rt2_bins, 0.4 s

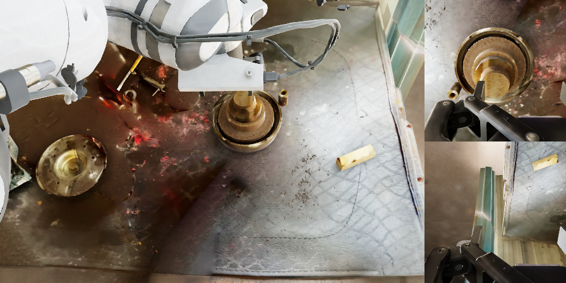R 345 -348 377, 46 1 -89, -1 100 0, 88. L 511 67 168, 5 -1 -100, 1 100 -1, 89. Camera 2 -1 852, 50 11 -86, 6 -99 -10

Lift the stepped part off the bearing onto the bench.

0 128 128 128 128 128 128 0 136 116 116 128 133 128 0
